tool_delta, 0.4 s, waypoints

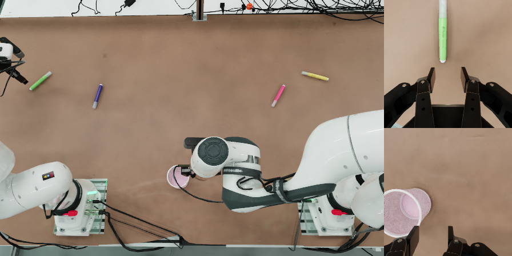R 11 873 117, -10 100 0, 100 10 0, 40. L -824 944 576, -1 100 -2, 79 0 -62, 45. Camera 1044, -1 95 33, 100 1 0

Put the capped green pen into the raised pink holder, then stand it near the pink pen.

R484475508501500501501 L499487507500503502501
